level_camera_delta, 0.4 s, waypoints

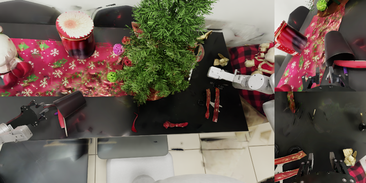R 483 756 375, -17 87 47, 20 -44 88, 38. L -288 755 199, 59 39 71, 43 59 -68, 22. Camera 861, 12 93 36, 99 -13 0

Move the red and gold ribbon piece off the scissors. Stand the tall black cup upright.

R494523464502447464499 L502506510503504503499
